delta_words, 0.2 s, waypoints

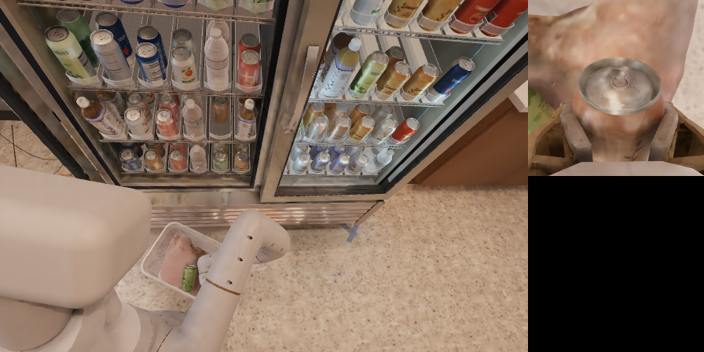R -74 1418 264, 5 99 10, 92 0 -40, 70. Camera 1650, 11 85 52, 99 -12 0

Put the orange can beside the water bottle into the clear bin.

R left 1 near 3 tipaway 0 close 41
